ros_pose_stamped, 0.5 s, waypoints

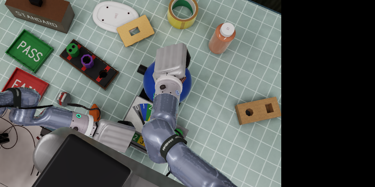R 500 18 207, 0 -1 -100, 87 50 -1, 25, tips -13 72 144, -28 112 142, -27 76 81, -46 83 80, -63 89 75. L 287 72 74, 0 0 -100, 7 -100 0, 15, tips 12 76 140, 28 108 138, 26 80 79, 43 81 74, 61 89 69. Camera 230 -36 1109, 19 10 -98, 47 -88 0
right_pose: {position: {x: 0.4998, y: 0.0181, z: 0.2069}, orientation: {x: 0.501, y: 0.865, z: -0.004, w: 0.001}}
right_gripper: {position: 0.0254}
right_thumb: {thumb_x: -0.0126, thumb_y: 0.0724, thumb_z: 0.1445}
right_index: {index_x: -0.0281, index_y: 0.1123, index_z: 0.1424}
right_middle: {middle_x: -0.0273, middle_y: 0.0764, middle_z: 0.0813}
right_ring: {ring_x: -0.0459, ring_y: 0.0826, ring_z: 0.0796}
right_little: {little_x: -0.0635, little_y: 0.0889, little_z: 0.0748}
left_pose: {position: {x: 0.2865, y: 0.0724, z: 0.0738}, orientation: {x: 0.999, y: 0.036, z: 0.001, w: 0.002}}
left_gripper: {position: 0.0154}
left_thumb: {thumb_x: 0.0123, thumb_y: 0.0762, thumb_z: 0.1398}
left_index: {index_x: 0.0277, index_y: 0.1085, index_z: 0.1377}
left_middle: {middle_x: 0.0259, middle_y: 0.0796, middle_z: 0.0790}
left_ring: {ring_x: 0.0432, ring_y: 0.0815, ring_z: 0.0742}
left_little: {little_x: 0.0611, little_y: 0.0890, little_z: 0.0691}

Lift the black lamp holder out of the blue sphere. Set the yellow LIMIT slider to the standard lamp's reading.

right_pose: {position: {x: 0.4998, y: 0.0180, z: 0.2070}, orientation: {x: 0.501, y: 0.865, z: -0.004, w: 0.001}}
right_gripper: {position: 0.0000}
right_index: {index_x: -0.0281, index_y: 0.1121, index_z: 0.1424}
left_pose: {position: {x: 0.2867, y: 0.0546, z: 0.0738}, orientation: {x: 0.999, y: 0.036, z: 0.001, w: 0.002}}
left_gripper: {position: 0.0000}
left_index: {index_x: 0.0277, index_y: 0.1082, index_z: 0.1375}
